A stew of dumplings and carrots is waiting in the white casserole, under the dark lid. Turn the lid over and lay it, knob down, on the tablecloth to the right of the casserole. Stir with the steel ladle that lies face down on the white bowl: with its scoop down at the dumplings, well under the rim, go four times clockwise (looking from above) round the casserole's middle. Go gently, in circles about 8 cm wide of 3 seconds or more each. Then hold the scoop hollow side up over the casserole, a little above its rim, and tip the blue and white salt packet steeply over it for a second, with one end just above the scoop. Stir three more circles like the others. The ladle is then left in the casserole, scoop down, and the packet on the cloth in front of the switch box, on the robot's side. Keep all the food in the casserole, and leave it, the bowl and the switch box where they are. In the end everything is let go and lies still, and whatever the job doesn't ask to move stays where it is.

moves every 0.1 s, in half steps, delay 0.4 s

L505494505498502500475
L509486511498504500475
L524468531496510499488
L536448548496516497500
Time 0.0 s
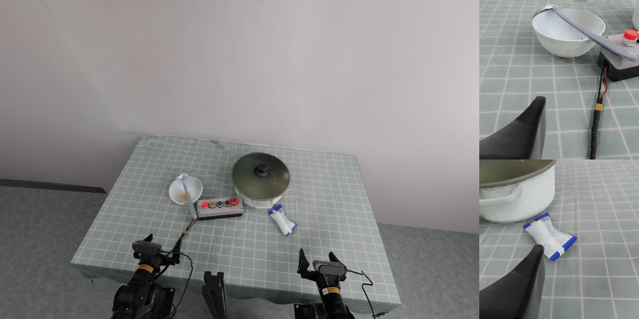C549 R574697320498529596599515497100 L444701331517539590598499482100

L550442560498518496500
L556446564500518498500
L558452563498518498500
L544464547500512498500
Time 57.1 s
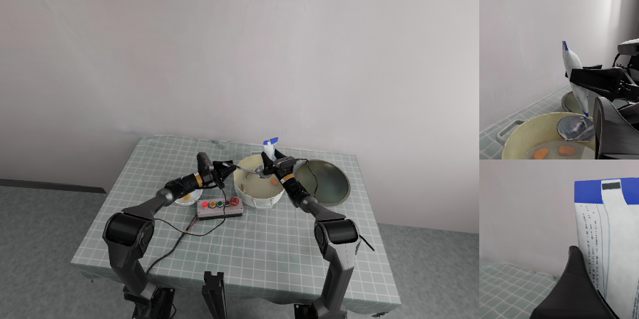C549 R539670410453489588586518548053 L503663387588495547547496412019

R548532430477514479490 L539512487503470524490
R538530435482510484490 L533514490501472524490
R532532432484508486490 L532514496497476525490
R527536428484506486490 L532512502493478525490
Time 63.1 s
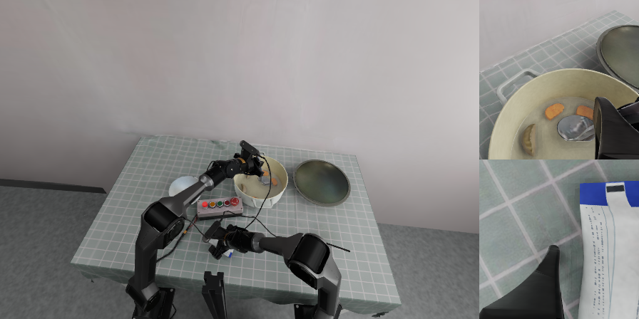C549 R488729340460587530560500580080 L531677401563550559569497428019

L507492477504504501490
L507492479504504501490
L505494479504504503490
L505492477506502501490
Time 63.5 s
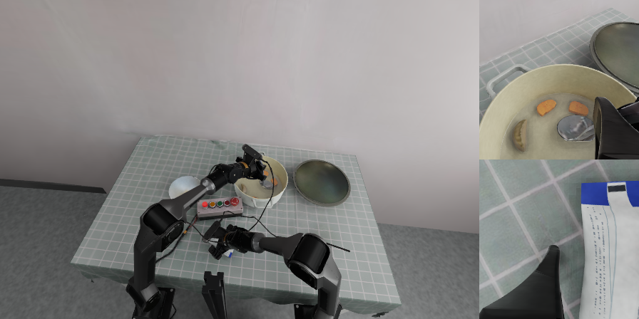C549 R488729340460587529560501580080 L532677397563551559569497428019

L506492481506502501490
L505492489506504501490
L505492495504504503490
L505492495504504503490
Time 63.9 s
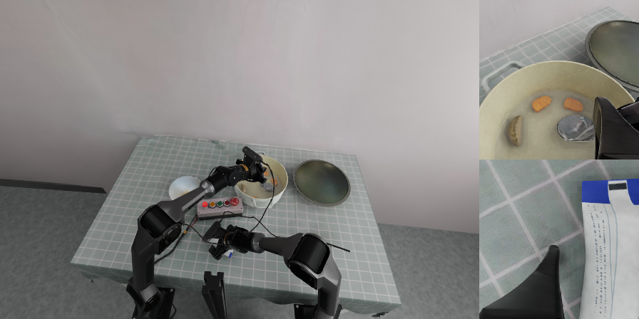C549 R489730340460587529560501580080 L532677394563551558569497428019

L506492497504502501490
L506492497504502503490
L506494497
L504494498
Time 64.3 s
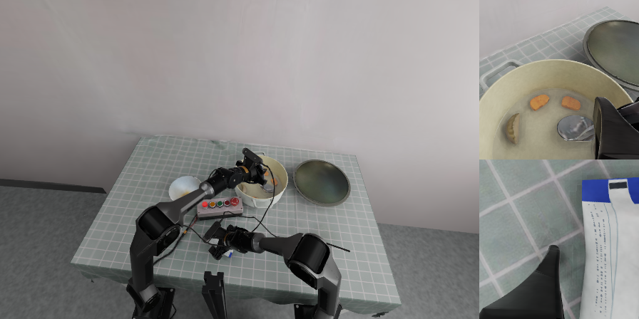C549 R489730340460587529560501580080 L532677393563550559569497428019

L502496498
hold
hold
hold
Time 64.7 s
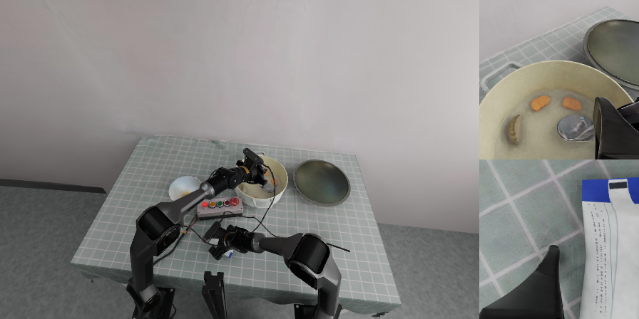C549 R489730340460587529560501580080 L533676393563550559569500427019

hold
R506492499 L498500496
R511482495 L495500491
R527462487502502500500 L490502483
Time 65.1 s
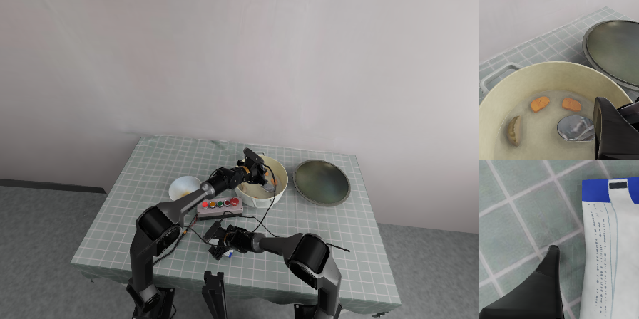C549 R489730340460587529560501580080 L533676393563550559569499427019

R540446481 L483508476
R551440474 L477510475
R557440469 L473508477
R553448471 L474506483
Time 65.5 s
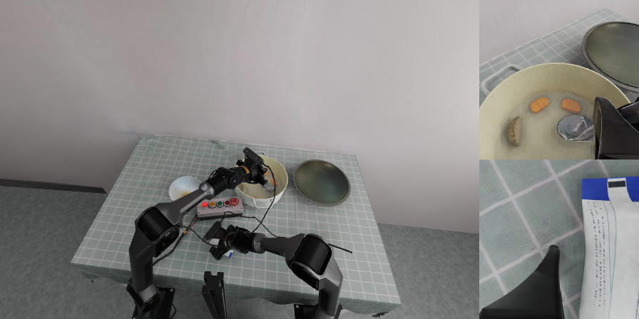C549 R490727339459586530560501580080 L532675391563550559568499427019

R554452467 L468506488
R558454465498500496500 L463508493
R545468472 L470508500
R537478477 L465508506
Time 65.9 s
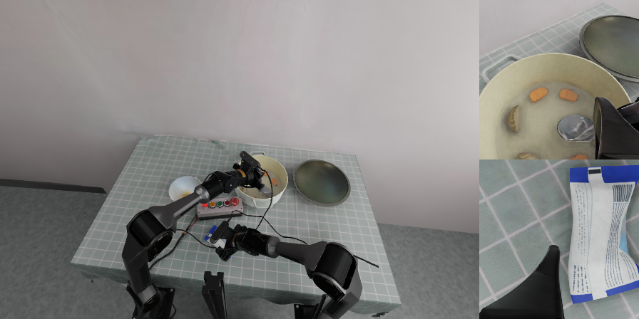C549 R498716334459586531560500580080 L529675387563551558568499427019

R532482480 L461508509
R524488485 L456508516
R515494492 L454508522
R508500497 L455510528
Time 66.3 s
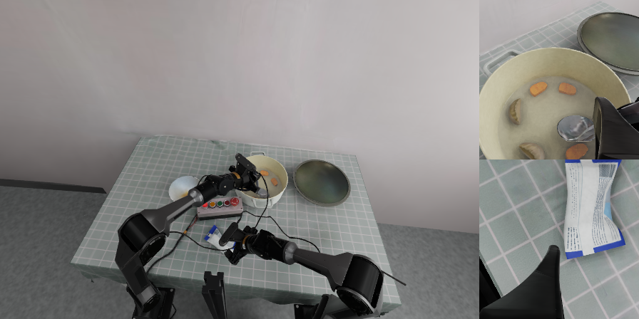C549 R505710330459586530560500580080 L525675384564550558567499426019

R506500497 L457512529
R506500499 L466514534
R506500499 L473514540
L486512546
